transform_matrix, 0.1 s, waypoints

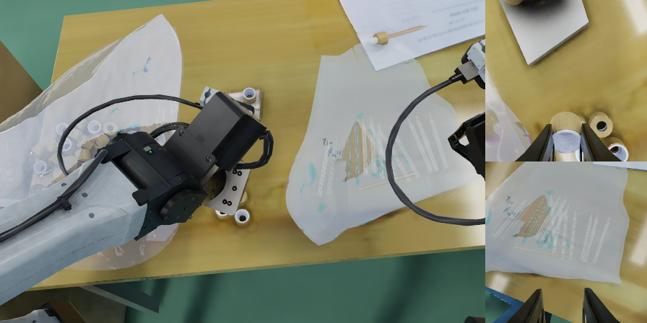R 238 -218 194, 41 25 -88, 49 -87 -1, 28. L 240 75 75, 43 -9 -90, -33 -94 -6, 20. Camera 0 1 700, 38 6 -92, 3 -100 -5
right matrix: 0.766 0.492 0.414 0.238 0.427 -0.870 0.245 -0.218 0.481 -0.011 -0.877 0.194; gripper: 0.028
left matrix: 0.844 -0.326 0.425 0.240 -0.320 -0.944 -0.088 0.075 0.430 -0.062 -0.901 0.075; gripper: 0.020

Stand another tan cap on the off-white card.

right matrix: 0.765 0.492 0.416 0.238 0.429 -0.871 0.242 -0.217 0.481 -0.007 -0.877 0.194; gripper: 0.029
left matrix: 0.881 -0.380 0.283 0.287 -0.383 -0.923 -0.047 0.069 0.279 -0.067 -0.958 0.076; gripper: 0.013
